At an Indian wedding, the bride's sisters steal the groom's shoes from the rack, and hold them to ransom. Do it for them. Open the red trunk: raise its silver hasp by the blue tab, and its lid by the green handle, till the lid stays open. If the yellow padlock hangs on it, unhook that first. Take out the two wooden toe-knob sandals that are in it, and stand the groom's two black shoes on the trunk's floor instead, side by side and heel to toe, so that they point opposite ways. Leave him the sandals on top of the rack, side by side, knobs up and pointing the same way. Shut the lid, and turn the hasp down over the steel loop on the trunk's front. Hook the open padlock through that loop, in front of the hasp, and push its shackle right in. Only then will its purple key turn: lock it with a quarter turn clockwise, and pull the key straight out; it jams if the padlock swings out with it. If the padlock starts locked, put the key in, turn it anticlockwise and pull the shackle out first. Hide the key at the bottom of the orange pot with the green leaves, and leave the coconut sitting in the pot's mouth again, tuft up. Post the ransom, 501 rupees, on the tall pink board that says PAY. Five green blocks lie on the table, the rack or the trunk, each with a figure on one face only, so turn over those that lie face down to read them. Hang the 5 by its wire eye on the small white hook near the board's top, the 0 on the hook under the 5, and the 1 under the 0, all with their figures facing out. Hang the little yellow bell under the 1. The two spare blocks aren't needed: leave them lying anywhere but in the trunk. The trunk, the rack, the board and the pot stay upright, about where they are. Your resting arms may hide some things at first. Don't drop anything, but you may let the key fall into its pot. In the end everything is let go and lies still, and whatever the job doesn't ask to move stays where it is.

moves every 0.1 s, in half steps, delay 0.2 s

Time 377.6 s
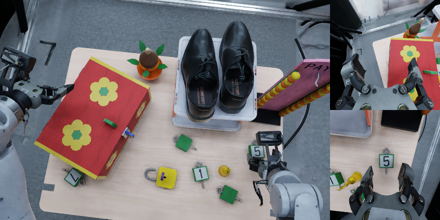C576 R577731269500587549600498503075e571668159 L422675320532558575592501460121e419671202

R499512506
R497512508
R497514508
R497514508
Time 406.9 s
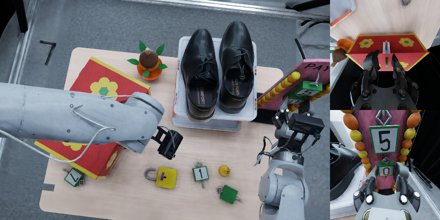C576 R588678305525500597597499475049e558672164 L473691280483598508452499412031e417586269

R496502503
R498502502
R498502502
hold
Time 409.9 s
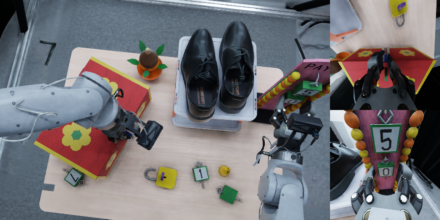C576 R587678305525500597597499475063e558672164 L472697279532593482452500413006e390599259

L494498503481498466494
L494498501481498468494e486518488
L494500503481498466494e493514495
L492500503481498466494
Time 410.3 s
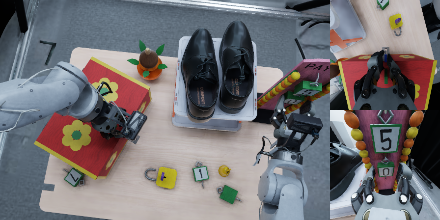C576 R587678305525500597597499475063e558672164 L471696279554579471452500412006e385604255

L492502503487498482520
L496504501495498497520
L498504500500500500516
hold
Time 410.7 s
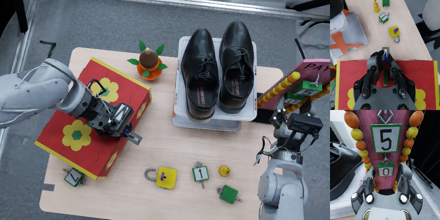C576 R587678305525500597597499475063e558672164 L471696279562570466452499412023e384607254

hold
hold
hold
hold
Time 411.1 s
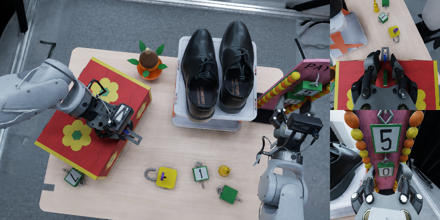C576 R587678305525500597597499475063e558672163 L471696279562570466452499412025e384606254

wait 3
R496500470 L481480511502498500500
R489500441 L464458519
R495504450 L472466518
R478514459488496504500 L492478511507486493500e481472483
R459520457481490507500 L497484505508476489500e467474468
R469512468489492506500 L492490497503484493500
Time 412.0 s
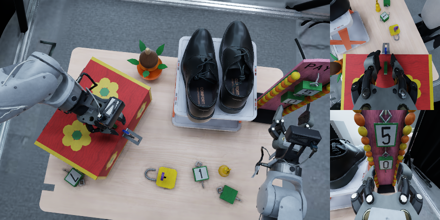C576 R583680295522505597598499478063e557669155 L467689283567569473459505409025e380603250

R464516475484492504500 L494488499503484493507
R450524473477486505500 L496484503504474489507
R456516476482488505500 L494486499501480492505
R458522478481488505500 L491490495499480492505e477492469
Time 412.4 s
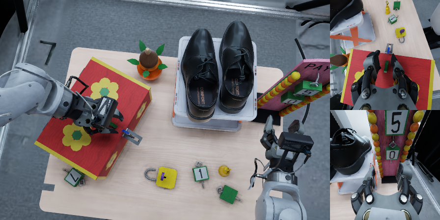C576 R576684290515518597599500485063e557666149 L466687285574566485472510404031e375601245

R448532473473486506500 L492488501502472490500
R461520480480490503500 L492494497501480494500
R461522482480488503505 L493492495501480494500
R452538479473484506505 L492490497501470490500
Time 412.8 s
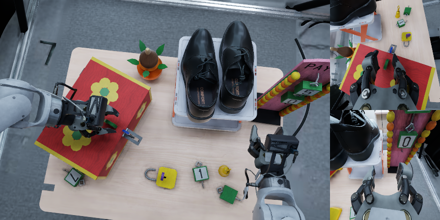C576 R567690286507532594600502492063e559664146 L464685285579562498488512401035e369600237

R465524485482490505500 L491496491499480492500
R467520483482490505500 L492498489499480494507
R454532474473486506500 L492494497501470492507
R445536472469484509500 L488498490499466490508
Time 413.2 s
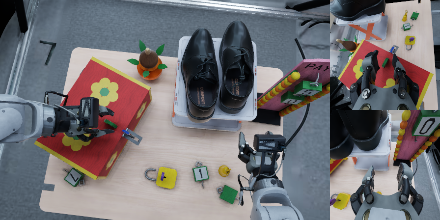C576 R558698280496550586600505502068e562664146 L463683287581556516509514401039e365601229

R445534472469484509500 L488500488499468490500
R467518485482490505500 L494500487499482492500
R465516485482492503500 L494502489499480492500
R453528472472488504500 L491502493499470490500
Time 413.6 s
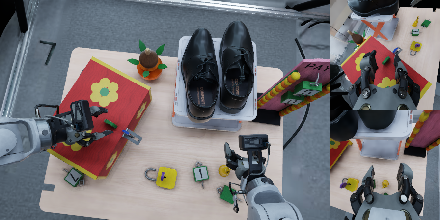C576 R549705275486566574599511509068e563665149 L460683287580551533530514406045e362601222

R463516483482492505500 L494504487497480494500
R465512481482492501505 L496506486497480494507
R453524467471490498505 L493504493499472490507
R465510483482492501500 L498506484497482492500
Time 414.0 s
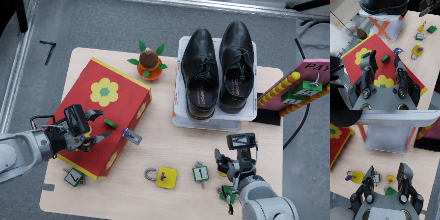C576 R543710270481576562598514513069e564666152 L458683287575548545545513412048e361602219

R465508481483494496500 L498508486497480494500
R456518464472492490500 L495508491499470490500
R458508476481492495500 L500510484497482492500
R467512479485496494500 L502510484495484495500
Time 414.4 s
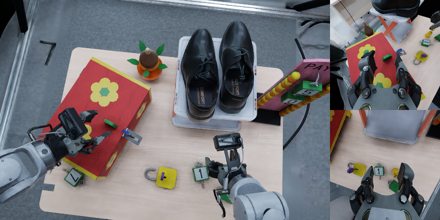C576 R535714262482587546598512516072e563669157 L456683287568543560562510422052e361602218

R470528464480498487500 L497506492497476492500
R464526465482496490500 L504508485497482492500
R478524473487498492500 L504510487497486494500
R491526477488500490500 L503508492497486494500
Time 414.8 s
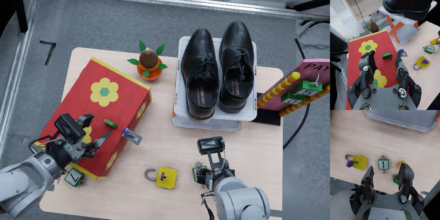C576 R529718256488593534598506518072e561671161 L455685285560541569573507432052e362604220

R493526481489498492500 L504508489497488496500
R494520485491498495500 L505508491497492496500
R498516488493500495500 L505506491497494496500e502514500
R496514488495502495500 L501504496498494498500e500512498
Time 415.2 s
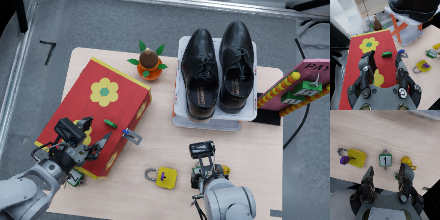C576 R529723252493596528598501519072e560672162 L455686285556540573578504438052e362606222

R495512491495500497500 L501504496498494498500
R495508491 L503502495
R497502496 L505506495497488494500
L503510495499478492500
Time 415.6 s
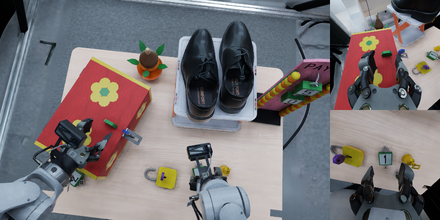C576 R529725250496597525598499519072e560672162 L455687284553540575581504441052e363609223

L510512488497480492500
L511508490495490497500
L507502495
hold
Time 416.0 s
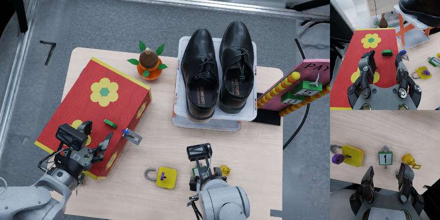C576 R529725250496597525598499519072e560672162 L455688284544539581588500452052e365612227

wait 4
R499520504
R499536506
R501540504
R503532506
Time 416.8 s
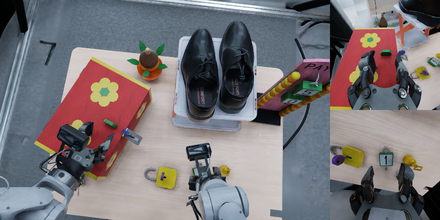C576 R528728250496597525598500519072e559672162 L455688284544539581588500452052e365613227

R503518506
R503514506
R503514506
R503516506
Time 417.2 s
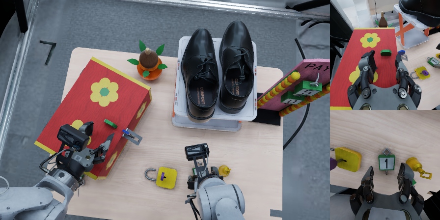C576 R528733251496597525598500519072e559672163 L455688284544539581588500452052e365613227

R503516506
R503516508
R503516506
R505510505
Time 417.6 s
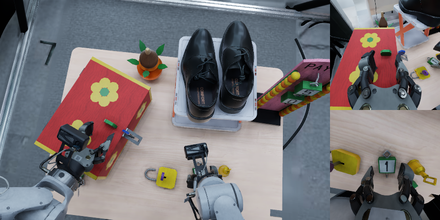C576 R527736252496597525598500519072e558672163 L455688284544539581588500452052e365613227

R505506503500500498460
R505502503500500498460
R503502504500500500472
R502500502500500500483
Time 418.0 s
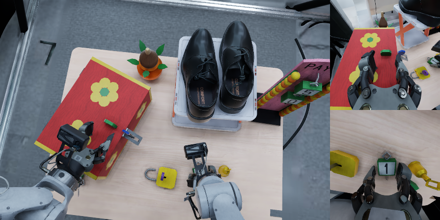C576 R528737252496597525598499519050e558672164 L455688284544539581588500452052e365613227

R502500502500500500483
R504502501500500500483
hold
R504500501
R504500501
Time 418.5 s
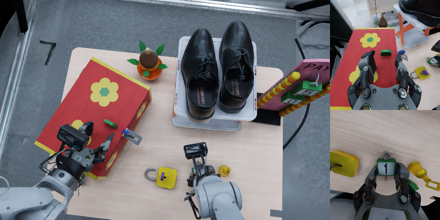C576 R528737252496597524598500519050e558672164 L455688284544539581588500452052e365613227

R504502501
R504502501
R504500501
R504500501
R504502501
R504502501
R504500501
R504500501
R504502501
R504502501
R505468503502502500490
R505436503504502499490
R507436523518502501490
R510456537531502502490
R519464546536502501490
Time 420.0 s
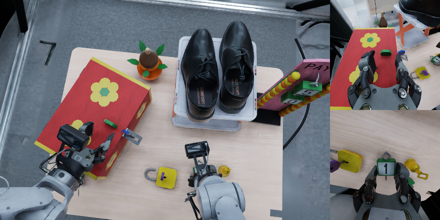C576 R528727256495594533598499518050e559671162 L455688284544539581588500452052e365613227

R526460551536504501490
R540464549536504501490
R547468546539504502490
R560478536536504501490
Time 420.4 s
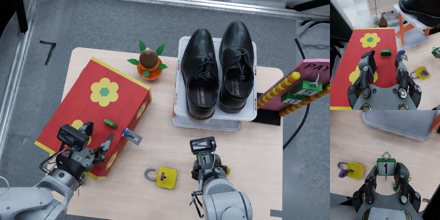C576 R531720266494583555599497516050e562669157 L455688284544539581588500452052e365613227

R565484529536504501490
R570488520536504501490
R574494511534504499490
R578494507534504499490
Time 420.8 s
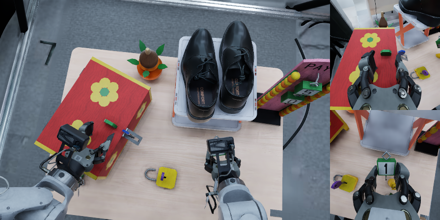C576 R541714275493563577599496512050e568664150 L455688284544539581588500452052e365613227

R579494504535504501490
R579494500535504501490
R581492502534504499490
R578492509535504501490
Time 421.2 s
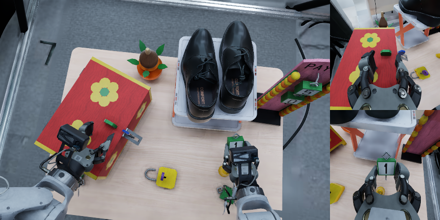C576 R555710277494539592600495509050e571660145 L455688284544539581588500452052e365613227

R579490517535504501490
R553496514520504499490
R548492527520504499490
R551482541529502502490
